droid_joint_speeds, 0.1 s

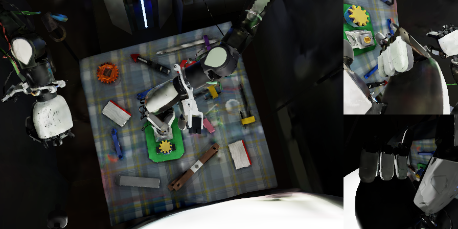R joints -14 -38 45 -56 -34 -27, 424 -334 130, -9 -1 -100, -98 -16 9, 47, tips 38 112 73, 40 40 79, 22 77 8, 37 76 -6, 51 75 -20. L joints 15 -78 76 116 -32 11, 502 -20 109, 19 -4 -98, -2 -100 3, 43, tips 45 -103 69, 42 -34 71, 27 -70 9, 41 -69 -5, 55 -66 -17. Camera 666 -52 1104, -19 5 -98, 23 97 0

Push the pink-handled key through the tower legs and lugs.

[0.00, 0.00, 0.00, 0.00, 0.00, 0.00, 0.45, 0.000, 0.000, 0.000, 0.000, 0.000, 0.000, 0.000, 0.000, 0.000, 0.000, 0.000, 0.000, 0.000, 0.000, 0.000, -0.09, 0.10, 0.37, -0.14, -0.54, -0.52, 0.59, 0.000, 0.000, 0.000, 0.000, 0.000, 0.000, 0.000, 0.000, 0.000, 0.000, 0.000, 0.000, 0.000, 0.000, 0.000]
